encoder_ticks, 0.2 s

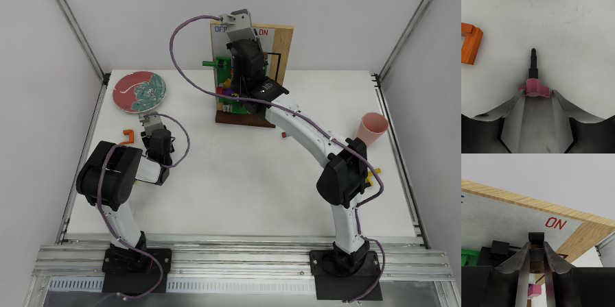R joints 41 118 117 -1 48 -18, 510 -35 379, 99 -12 -3, -10 -94 33, 17. L joints -13 105 33 43 -31 -15, 406 294 26, 85 33 -42, 36 -93 -1, 34. Camera -169 18 962, 49 2 -87, 1 -100 -1
2515,3395,3379,2042,2599,1839,17,1896,3242,2419,2539,1693,1876,34

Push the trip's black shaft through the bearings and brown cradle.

2515,3395,3379,2042,2599,1839,0,1909,3271,2432,2580,1698,1898,35
